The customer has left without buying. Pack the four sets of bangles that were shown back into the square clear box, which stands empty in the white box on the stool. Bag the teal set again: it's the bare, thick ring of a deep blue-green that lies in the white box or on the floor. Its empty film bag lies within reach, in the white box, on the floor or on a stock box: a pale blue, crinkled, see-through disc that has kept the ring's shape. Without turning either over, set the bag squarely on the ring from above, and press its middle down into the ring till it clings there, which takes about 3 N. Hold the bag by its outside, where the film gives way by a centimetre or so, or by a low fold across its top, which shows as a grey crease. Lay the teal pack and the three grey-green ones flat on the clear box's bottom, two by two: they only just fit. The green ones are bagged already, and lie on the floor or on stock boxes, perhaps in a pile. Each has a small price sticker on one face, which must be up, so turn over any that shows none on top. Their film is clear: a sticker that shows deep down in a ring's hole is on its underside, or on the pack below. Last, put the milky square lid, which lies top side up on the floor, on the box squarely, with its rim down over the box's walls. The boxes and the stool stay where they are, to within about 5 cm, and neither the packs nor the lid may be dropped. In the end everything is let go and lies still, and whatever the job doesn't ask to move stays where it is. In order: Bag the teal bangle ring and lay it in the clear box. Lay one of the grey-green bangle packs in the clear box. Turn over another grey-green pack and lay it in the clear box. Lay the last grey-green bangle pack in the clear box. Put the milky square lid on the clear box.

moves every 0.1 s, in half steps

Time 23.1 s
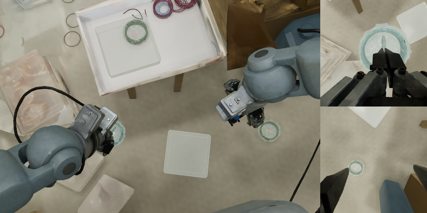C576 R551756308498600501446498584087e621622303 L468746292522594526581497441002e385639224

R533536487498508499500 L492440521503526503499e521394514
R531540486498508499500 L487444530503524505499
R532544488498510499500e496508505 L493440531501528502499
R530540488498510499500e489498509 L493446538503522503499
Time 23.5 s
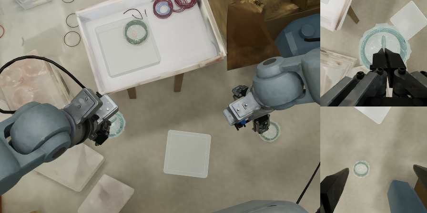C576 R556763306497600500450499587087e622624303 L468735296526594522569498427002e389623227

R533540493499508498500 L494452544503522503499e532434519
R535544495501510498500 L498452549501530502499e539430530
R530542490498510499500 L492456552503524503499
R534546489498510499500e493514510 L491464560504522501499
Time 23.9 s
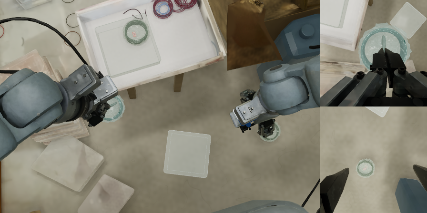C576 R562771306497600500457499590087e623628304 L469725305529594517552499415002e396610232

R537556494500512500500e488516513 L498468564502528501499e550446550
R531538492499508498500 L494480550501516502499e549446541
R530540490497508497500 L487488552501516504499
R533552495498510499500e495526511 L496490559499526502499
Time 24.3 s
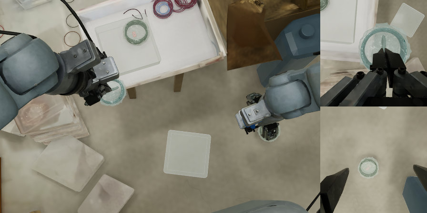C576 R568780305498600500463499593087e621631306 L470720315532594512537499407002e404603241

R541564493498514499500e495532511 L494492579502530501499
R547564495499514498500 L495498582502528501499
R545564494499514498500 L492506581501528502499
R543564494500514500500 L492508579501530502499
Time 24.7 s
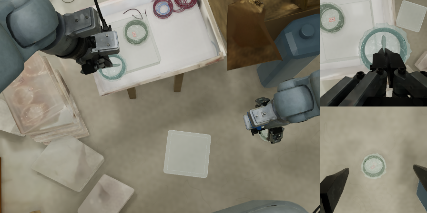C576 R575791305498600500471499596087e621637307 L470720328534594506518499402002e411603253

R540564497500514500500e496540507 L490514580502528501499
R542564497498514499500e491540510 L488516580502528501499
R530540498499506498500 L488512549499516502499
R528536497499506498500 L489512545501514502499e513536535
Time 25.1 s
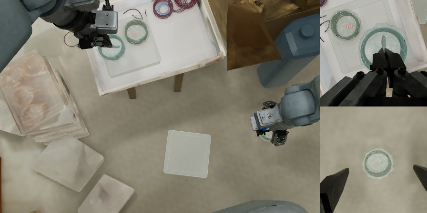C576 R582803305498600500479499598087e621645308 L469722342534594499498500400002e419610266

R523538500500508500500 L492514543500520500499e514544537
R527538501500508500500 L495516546500518500499
R515522500 L491510531501508502499
R514518502501506498500 L491508524501506502499
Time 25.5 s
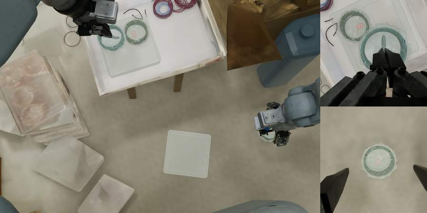C576 R586809305498600500483499599087e621649308 L469724349534594496488500401002e422616272

R512518501500506500500 L492508523500510500499
R515518500e495510505 L493510523500510500499
R515516500500504500500e493508504 L490510520501508502499
R515514498 L491508516499508502499
